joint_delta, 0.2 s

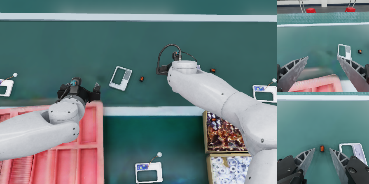R joints -15 -64 -25 -62 126 17 -31, 593 -144 24, 51 2 -86, 2 -100 -1, 41. L joints 15 -35 23 -109 -105 -2 49, 487 186 99, 72 -1 -69, -3 -100 -1, 82. Camera 155 -13 966, 34 0 -94, 1 -100 0

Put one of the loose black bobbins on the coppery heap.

R485480497536495500513459 L500500500500500500500501
